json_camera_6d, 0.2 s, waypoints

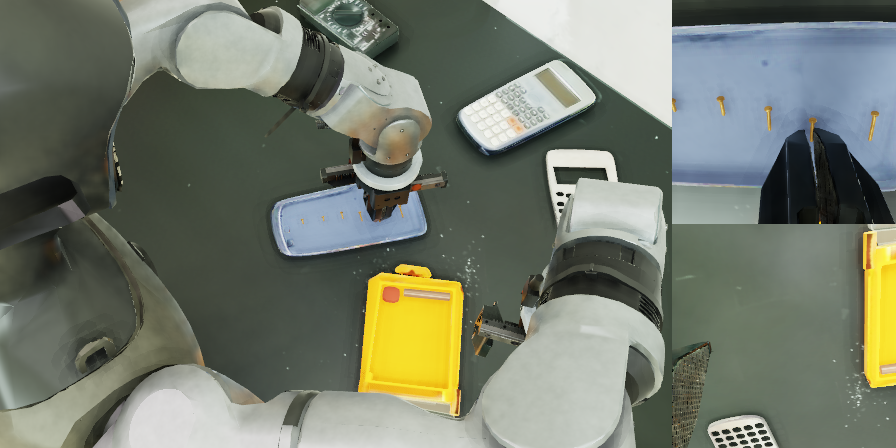R 168 116 604, 0 50 87, -96 -25 14, 81. L 47 -14 784, -2 50 87, 98 -17 12, 2. Camera 695, 0 -48 -88
{"right": {"position": [0.168, 0.116, 0.604], "rotation": [-0.292, 0.830, -0.476, -0.956, -0.255, 0.142], "gripper": 0.081}, "left": {"position": [0.047, -0.014, 0.784], "rotation": [-0.208, -0.850, 0.483, 0.978, -0.169, 0.123], "gripper": 0.002}}

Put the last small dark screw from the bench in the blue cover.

{"right": {"position": [0.168, 0.116, 0.604], "rotation": [-0.293, 0.829, -0.477, -0.956, -0.255, 0.144], "gripper": 0.082}, "left": {"position": [0.048, -0.018, 0.785], "rotation": [-0.208, -0.859, 0.468, 0.978, -0.174, 0.115], "gripper": 0.000}}
